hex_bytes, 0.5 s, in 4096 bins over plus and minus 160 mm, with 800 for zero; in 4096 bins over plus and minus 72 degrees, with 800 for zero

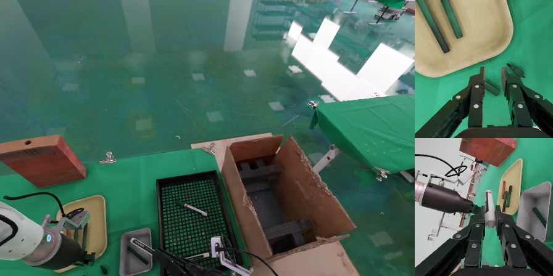R -90 606 90, -89 14 42, 28 92 28, 13. L -328 725 83, 0 100 0, 100 0 1, 22. Camera 778, 6 75 65, 100 -7 0

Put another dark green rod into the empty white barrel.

800800800800800800FFF8E45FA7FF8057F76DBC51
